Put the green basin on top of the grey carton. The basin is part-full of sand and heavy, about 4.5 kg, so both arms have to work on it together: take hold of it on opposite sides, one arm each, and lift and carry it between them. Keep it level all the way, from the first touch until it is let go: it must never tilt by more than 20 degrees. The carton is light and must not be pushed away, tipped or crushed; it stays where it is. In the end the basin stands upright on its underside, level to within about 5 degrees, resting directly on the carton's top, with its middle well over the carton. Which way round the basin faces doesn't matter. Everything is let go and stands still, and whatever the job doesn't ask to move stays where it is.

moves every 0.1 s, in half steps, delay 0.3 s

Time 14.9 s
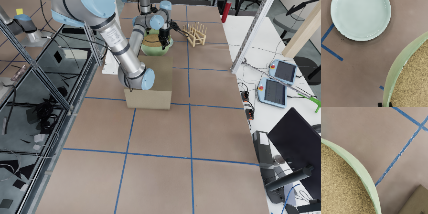C555 R509698524497600504553505415008 L475699578502600497553496415010

R480428482502518500493 L519428490498518498490
R479430478502518500493 L518428486498518498490
R481430474502518500493 L520430481498518500490
R480432468502518502493 L519430476498518500490
R479434462502518502493 L520432467498518500490
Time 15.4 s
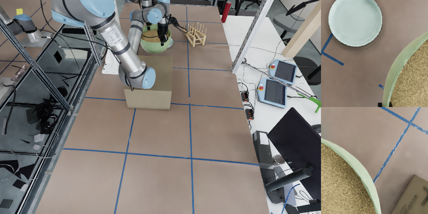C555 R506689522498600504546504411008 L478689578502600496546496411010

R479436456502516502493 L519434461498518500490
R480440448502516500493 L519438453498518500490
R479444442502516500493 L518442445498518498490
R478452432502518500493 L519450437498518498490
R477458426500518500493 L520456431498518498490
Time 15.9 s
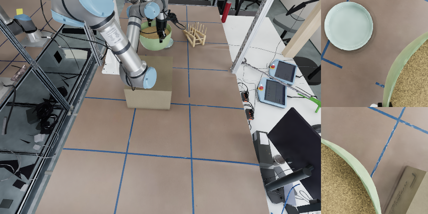C555 R503678516498600504536505407008 L481679575501600496537496407010

R476466420500518500493 L521464423498520500490
R478474416500518502493 L520470419498520500490
R479482412502518502493 L522478415498518500490
R479486412502518502493 L521482411498518500490
R479492410502518500493 L521488409498518500490
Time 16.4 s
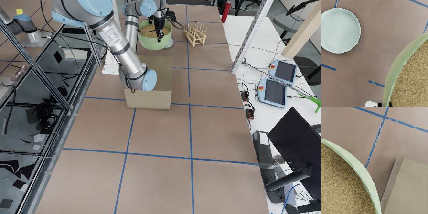C555 R501672507499600505528505404008 L483672567501600496529495404010

R477494408502518500493 L519490407500518500490
R477498408500518500493 L519494407500518498490
R477498408500518500493 L517494405498518498490
R475500410500518500493 L517496405498518498490
R475500410502518500493 L517496405498520500490
